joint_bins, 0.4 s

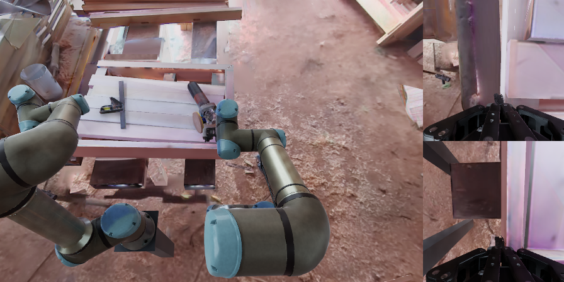R joints 90 -106 137 -121 -90 93, 312 -116 98, -1 0 -100, 100 -4 -1, 0. L joints 117 -78 112 -125 -90 -149, 389 606 91, 0 0 -100, -5 -100 0, 0. Camera -174 -48 1048, 50 -2 -87, -1 -100 1

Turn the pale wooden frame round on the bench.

122 131 126 127 128 117 0 125 123 134 127 129 120 1
